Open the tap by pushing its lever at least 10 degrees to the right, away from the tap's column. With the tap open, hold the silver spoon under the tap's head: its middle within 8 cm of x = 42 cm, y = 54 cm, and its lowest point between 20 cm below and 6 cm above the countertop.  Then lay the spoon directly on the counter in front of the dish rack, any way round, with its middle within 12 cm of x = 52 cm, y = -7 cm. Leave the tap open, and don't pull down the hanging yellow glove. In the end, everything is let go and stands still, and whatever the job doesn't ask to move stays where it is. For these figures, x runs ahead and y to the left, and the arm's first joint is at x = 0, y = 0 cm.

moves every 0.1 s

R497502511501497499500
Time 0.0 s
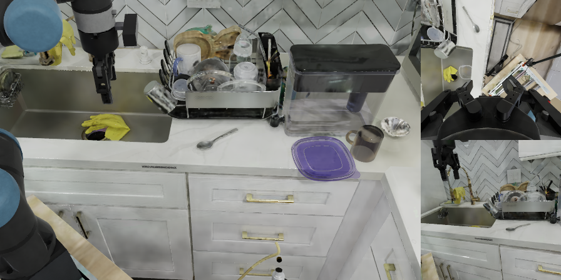C545 R443628417497600499511499401085

R495505522503494497500
R489509543506488495500
R484514561508482493500
R479519580511477491500
R474522594512473489500
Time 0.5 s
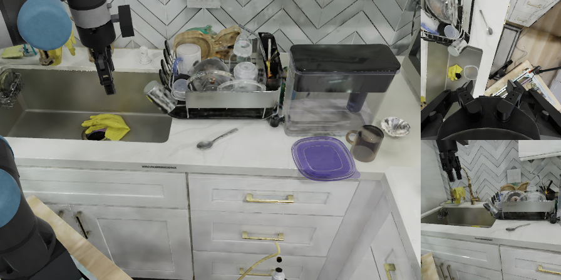C545 R441630428502600504522504402085

R471524603513470488500
R469526608514469487500
R467526611514468487500
R467527612515467487500
R466527613515467487500
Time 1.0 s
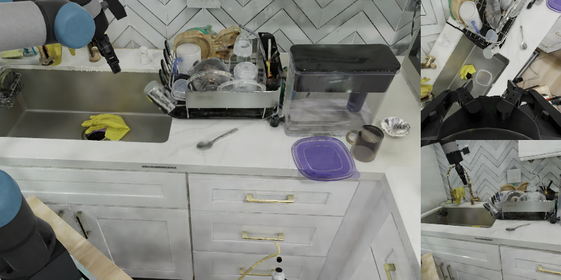C545 R433637464513596523555512417085

R466528613515467487500
R466528612514467487500
R466527613514467487500
R467526613515467487500
R467526613515467486500
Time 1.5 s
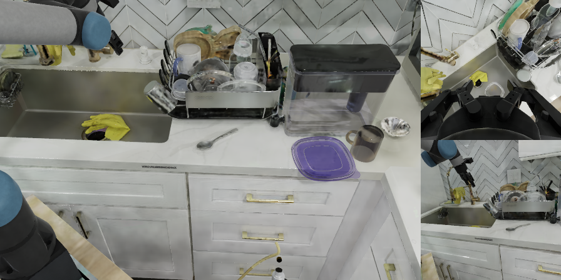C545 R424644498515589542581514443085

R467525613515467486500
R467525613515467486500
R468525607514469487500
R469524602513470487500
R473522590512474489500
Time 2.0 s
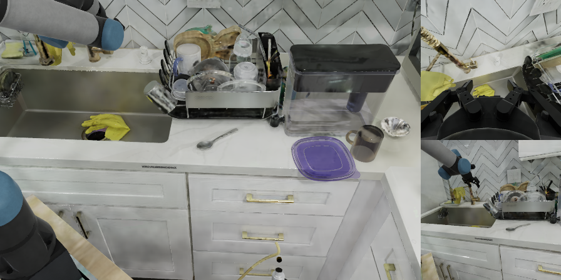C545 R415651531510580560596507475085

R476519579510477490500
R481516563508482492500
R484513549506485494500
R489510533504490496500
R492507520502494498500
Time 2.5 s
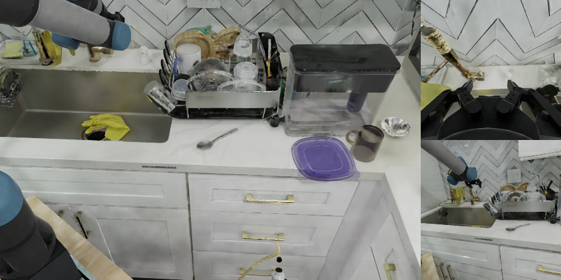C545 R410655549504574567600500493085

R495505510501496499500
R497504505
R498504502
R498503501
R498503500
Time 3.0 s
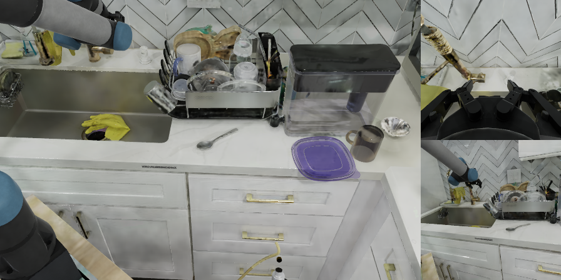C545 R409655551503573568600500496085

R499502500
hold
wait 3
R500506505
R500511511
R500521519
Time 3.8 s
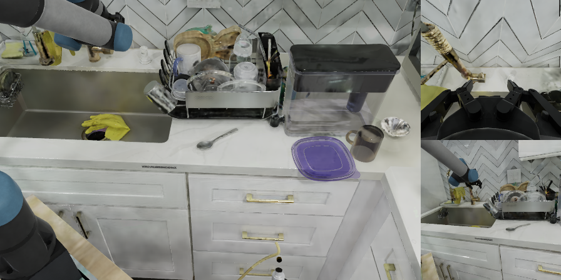C545 R409657552503573568600500496085

R500528527
R501533531
R501535534
R502533531
R503530528
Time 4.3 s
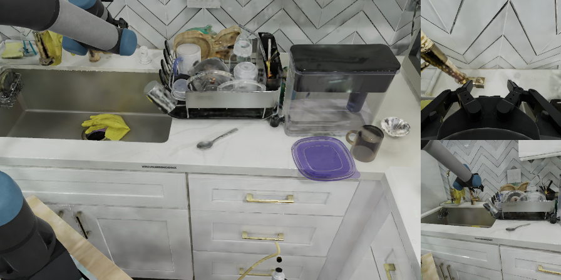C545 R409666561503573568600500496085

R506524522
R508518517
R512512511
R514507507
R517503503
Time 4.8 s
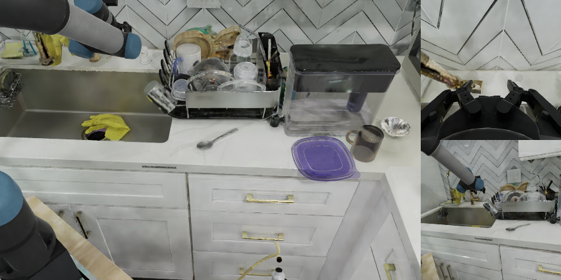C545 R411672566503573568600500496085

R519501501
R518500500
R517500500
R514500500
R512500500
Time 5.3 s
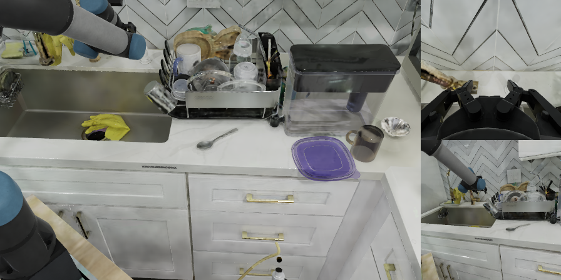C545 R414672566503573568600500496085

R510500500
R508500500
R506500500
R505500499
R504500499
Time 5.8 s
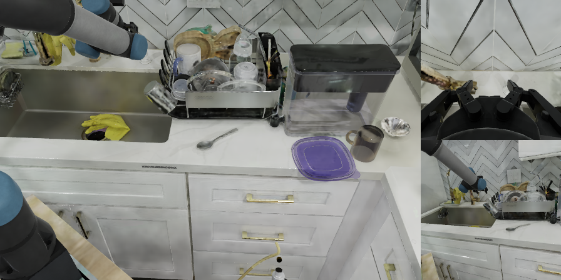C545 R416672566503573568600500496085

R503500499
hold
hold
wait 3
R499490494
R499481488
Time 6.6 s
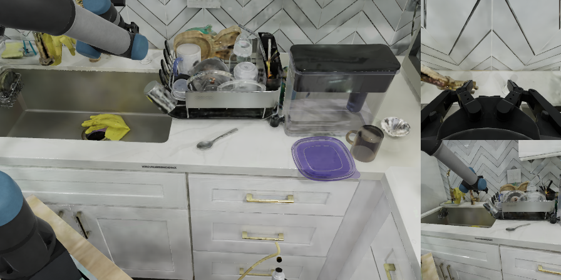C545 R417672565503573568600500496085

R499463475
R500448464500498500500
R505438447498492499500
R511433433497487498500
R519443421495479496492
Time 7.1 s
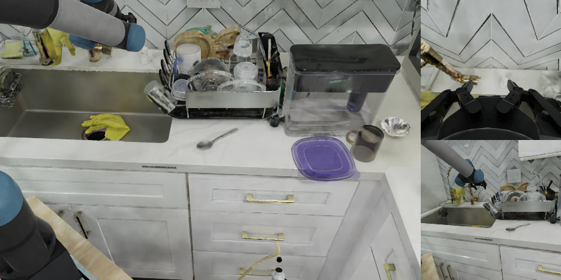C545 R418658553500575567600499501085

R526453413494473495492
R531466411492468494488
R534475410492465494488
R535481411491463494491
R536484412491462495491
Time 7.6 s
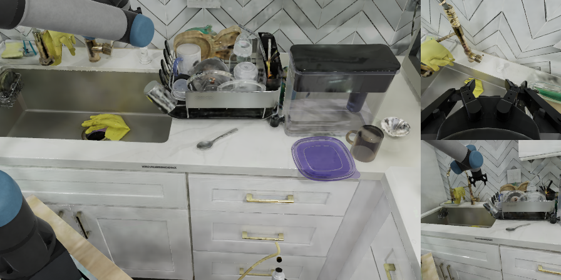C545 R428648527485581557594495533073

R536486412491462495491
R536487412491462495491
R537488413492462494490
R538488415492462494491
R540491418492462493491
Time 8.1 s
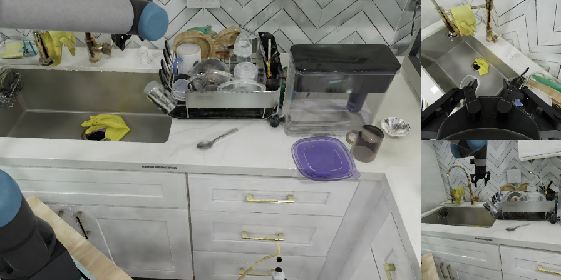C545 R440645501470587539574495568062

R542493420493462492491
R544497423493462491492
R546500426494463490492
R548504430495463488491
R549508434495463488492
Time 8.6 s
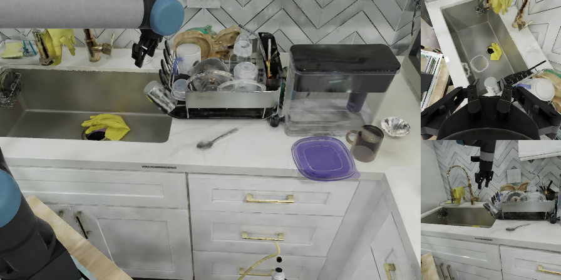C545 R452646480467592521545495589052

R551513439496463486491
R553517443497463486492
R555522448498463485493
R556527452499463485493
R558532456500464484494
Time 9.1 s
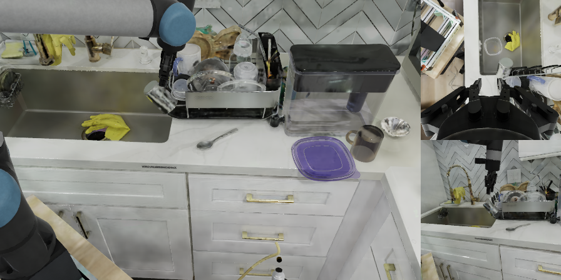C545 R469651461477597506503494600042

R558536459501464484494
R559539461501464483493
R559541463501464483494
R561550469502465483493
R563558475502465483494
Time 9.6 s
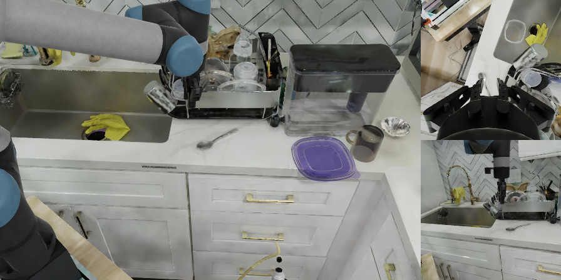C545 R487663450493600502465496594034

R559566488502468485500
R555572499502472487500
R544570509502478491500
R536566516502483493500
R526554517502489496500
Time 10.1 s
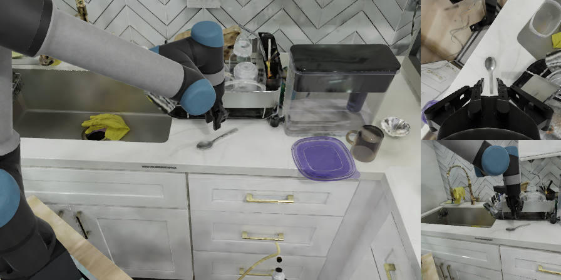C545 R502681449505600504442499582031

R519544516501492497500
R512530513501495498500
R507518510501497499500
R503510507
R501504505
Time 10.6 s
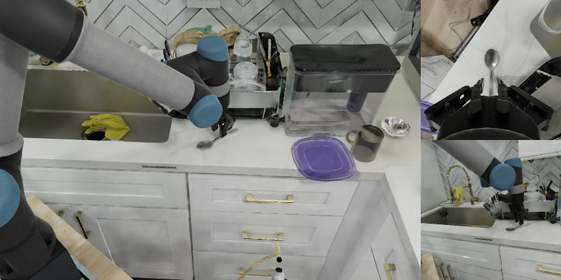C545 R507692452507600505437500578031

R500502504
R500500504
R500500503
R500500502
hold
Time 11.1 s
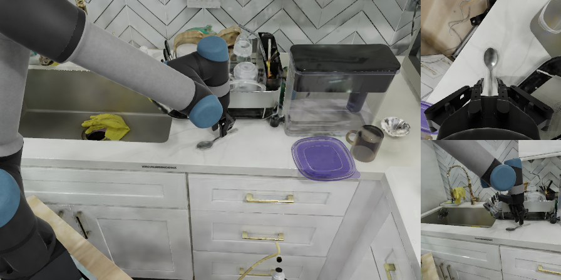C545 R507692453507600506437500578031

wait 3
R499504499
R499509498499502500500
R499513498
R498515498
R498515498
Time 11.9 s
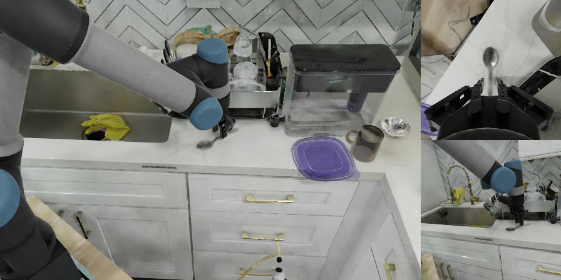C545 R507694453507600506438500578031

R498513498
R498511498
R498508498
R498506498
R498504498
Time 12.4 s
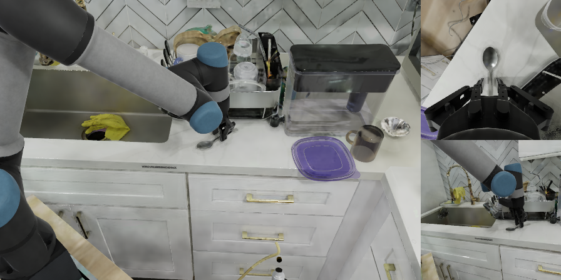C545 R507697453507600505438500578031

R498503498
R498503498
R498502499
hold
hold
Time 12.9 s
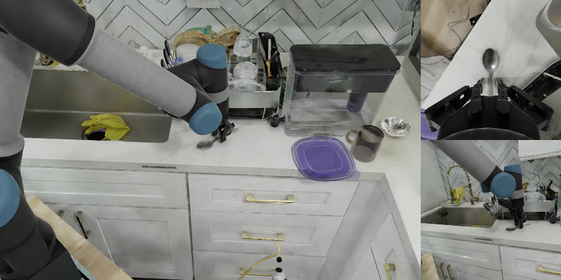C545 R506698453507600505438500579031

hold
R500499500501501500469
R501499500501500500469
R501499500501500500469
hold
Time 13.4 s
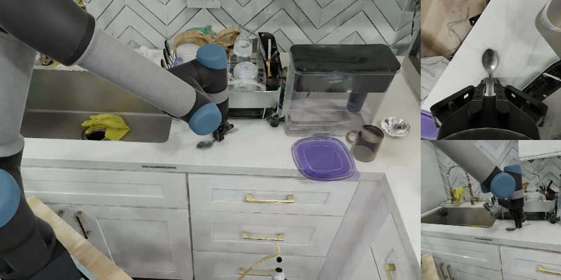C545 R506698453507600505438500579011

R501499500500500500483
R501499500500500500494
R501499500500500500494
R501499500500500500494
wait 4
R501495500
R500490499
R497480489
R494471478
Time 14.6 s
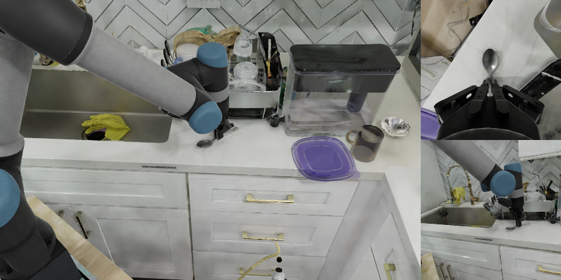C545 R506695452507600506438500579006

R492467471
R489465467
R491474474
R493483482
R495491490
